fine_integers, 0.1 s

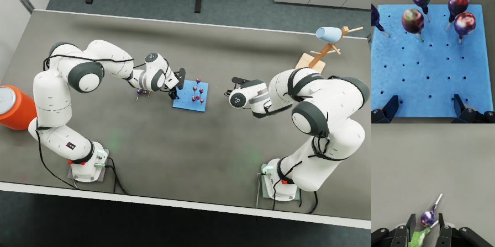R 437 -289 57, 55 -21 -81, -24 -97 9, 38. L 430 75 18, -1 -37 -93, -100 4 0, 85. Camera -200 -5 1206, 34 2 -94, 9 -100 2
43683,-28940,5703,28281,-3009,8927,3789,43025,7483,1780,19665,-20557,3825,8461

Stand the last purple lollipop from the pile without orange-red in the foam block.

44459,-28968,3345,28457,-2975,8154,3872,43027,7477,987,19620,-20616,3800,8454
